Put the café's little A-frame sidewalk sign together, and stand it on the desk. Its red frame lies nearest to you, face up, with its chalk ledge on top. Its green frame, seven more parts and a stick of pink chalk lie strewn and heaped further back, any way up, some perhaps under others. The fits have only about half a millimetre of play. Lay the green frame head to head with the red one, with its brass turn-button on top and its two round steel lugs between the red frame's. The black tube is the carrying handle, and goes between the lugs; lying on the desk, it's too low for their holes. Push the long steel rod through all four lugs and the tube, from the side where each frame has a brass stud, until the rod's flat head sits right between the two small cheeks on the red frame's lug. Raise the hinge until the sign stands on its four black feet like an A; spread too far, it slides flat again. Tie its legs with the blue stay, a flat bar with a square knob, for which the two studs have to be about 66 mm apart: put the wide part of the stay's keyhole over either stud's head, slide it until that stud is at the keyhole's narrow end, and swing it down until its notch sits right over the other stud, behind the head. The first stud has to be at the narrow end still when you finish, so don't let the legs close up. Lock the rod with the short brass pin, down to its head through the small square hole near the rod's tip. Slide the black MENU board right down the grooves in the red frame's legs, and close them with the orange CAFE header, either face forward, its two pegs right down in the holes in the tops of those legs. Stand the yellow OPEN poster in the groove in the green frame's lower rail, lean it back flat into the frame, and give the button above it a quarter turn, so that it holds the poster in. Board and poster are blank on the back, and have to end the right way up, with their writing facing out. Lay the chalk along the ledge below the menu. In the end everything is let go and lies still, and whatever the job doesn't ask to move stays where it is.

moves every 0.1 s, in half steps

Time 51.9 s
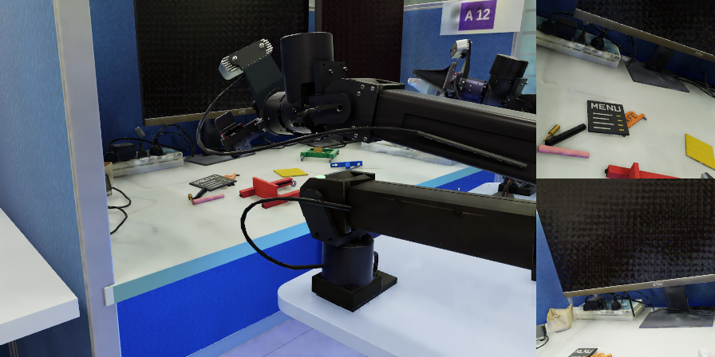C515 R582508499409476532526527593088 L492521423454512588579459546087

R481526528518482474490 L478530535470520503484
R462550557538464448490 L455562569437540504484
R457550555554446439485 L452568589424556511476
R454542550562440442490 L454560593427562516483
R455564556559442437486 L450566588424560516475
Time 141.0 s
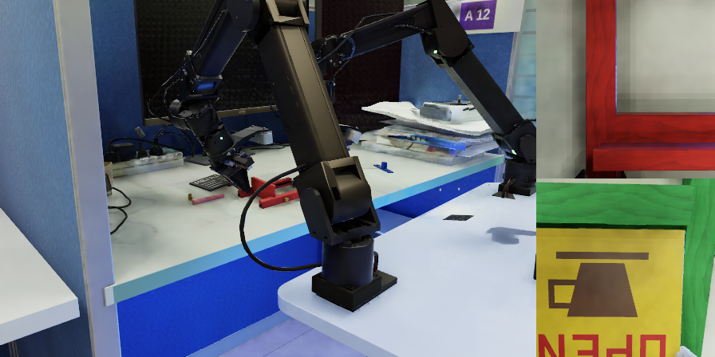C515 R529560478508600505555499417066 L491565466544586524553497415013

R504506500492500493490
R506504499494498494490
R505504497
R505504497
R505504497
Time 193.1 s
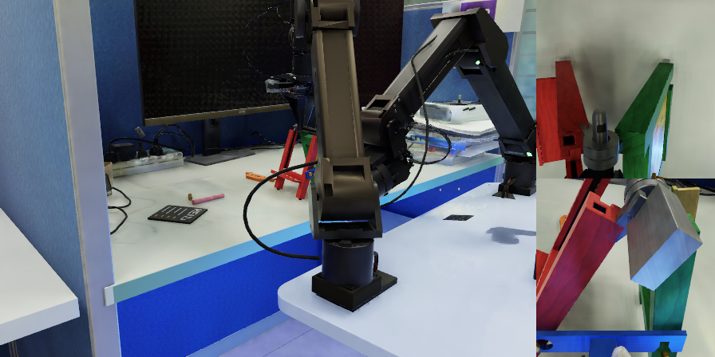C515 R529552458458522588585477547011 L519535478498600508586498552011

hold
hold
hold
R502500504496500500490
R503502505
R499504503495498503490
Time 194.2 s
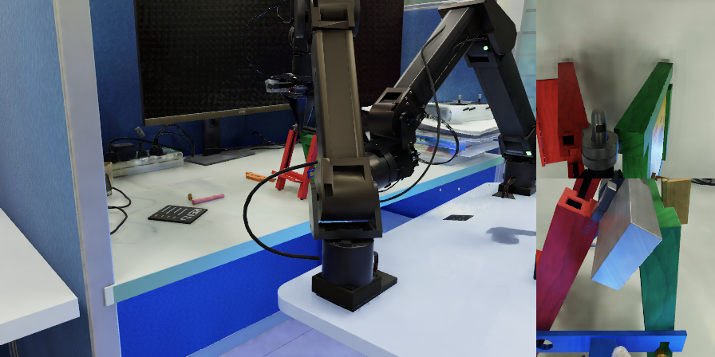C515 R530552458454526585585483551011 L519535478498600508585498552011

R497506504495500507490
R497504504496500509490
R497504504496500509490
R497504504496502509490
R496504502494502510490
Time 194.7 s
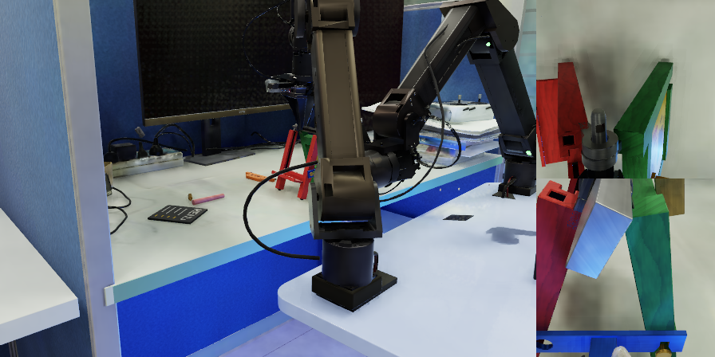C515 R531553459452526584585490551011 L519535478497600508585498552011

R499504503494502510490
R499504503494502510490
R498504501494502510490
R498504501496502509490
R499504503495502507490
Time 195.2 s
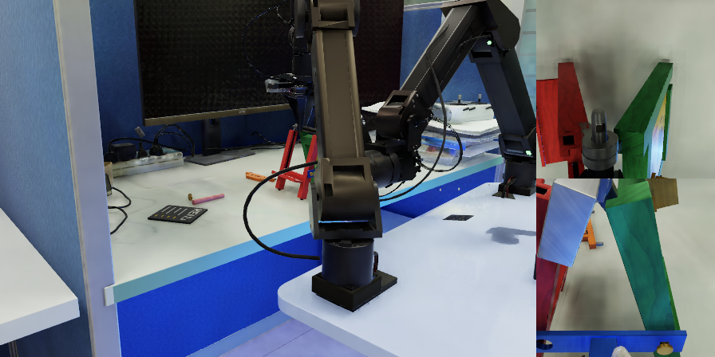C515 R531553459451526583586497551011 L518535478497600508585498552010

R499504503494502510490
R498504501494502510490
R498502501497502506490
hold
hold
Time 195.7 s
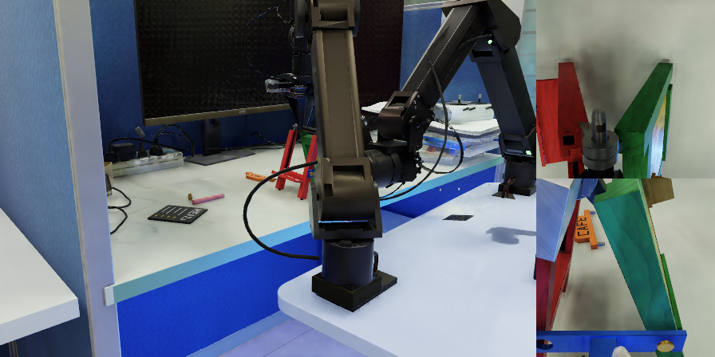C515 R531553459451526583586501551011 L518535478497600508585498552010

hold
R500502500498500501514
R499502498 L501500502
R499502498500500500513 L501500502500500500517
R498500496 L501500502502500499517
R500502496 L501500502502500499512
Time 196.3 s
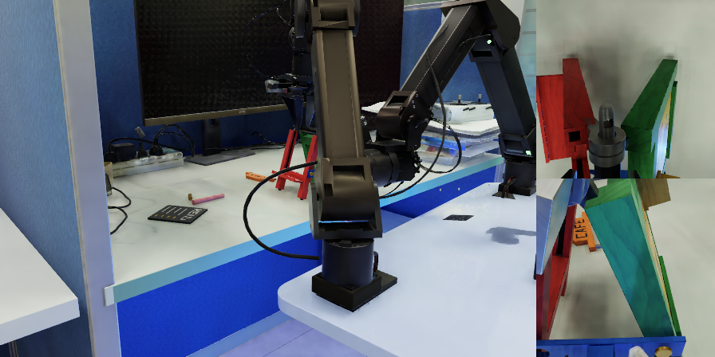C515 R530553459451526583587503550026 L518536477497600506585500552025

R500502496 L501498506
L502496508
L503496505
L502498504
R511496483 L503482501
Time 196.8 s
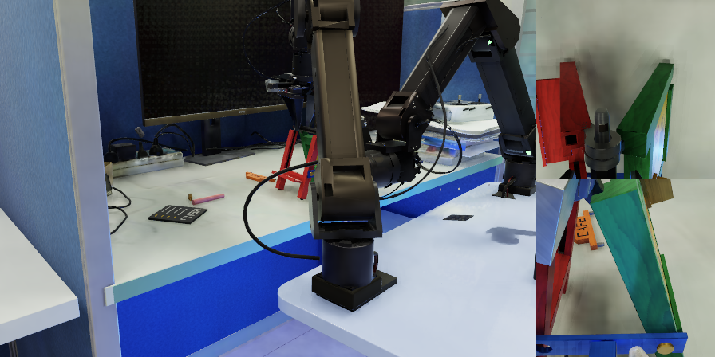C515 R530553458451526583586503550026 L518535478497600508585498552025

R521490466499500498500 L502462499
R525474462498500496500 L497454470504486500500
R522462470495502496500 L496460441503472501500
R515428474492502493500 L483462414504440500500
R511404474493502490500 L469474396502418499500
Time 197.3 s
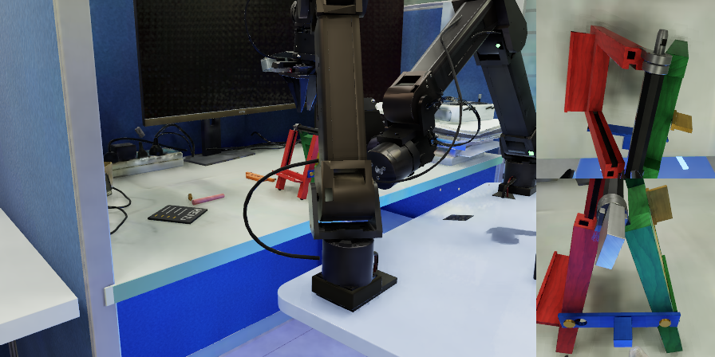C515 R533543449451529582586502551026 L517524465496599511572496570025

R508400477493502490500 L460490399499404498500
R511414483494502489500 L453498412500398500500
R510456493497502490500 L451508429500398500500
R509486500 L449512439500398500500
R506502503 L444520451499398498500
